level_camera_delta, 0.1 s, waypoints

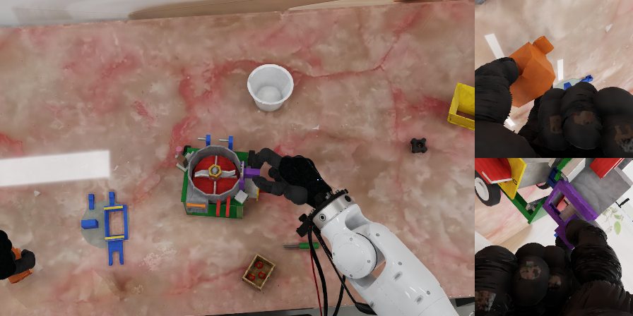R 32 1047 357, -99 14 5, -5 -1 -100, 9, tips 19 -135 193, 12 -158 193, 8 -122 129, 21 -120 123, 32 -118 111. L -444 1140 206, 5 100 -7, 80 0 59, 38, tips -12 118 190, -12 171 193, -1 122 126, 9 123 120, 18 125 100. Camera 1214, 0 94 35, 100 0 0

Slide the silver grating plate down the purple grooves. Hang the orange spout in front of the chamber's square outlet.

R500510500500500500491t500500500i500500500 L500501500500500500491t500500500i500500500m500500500r500500500
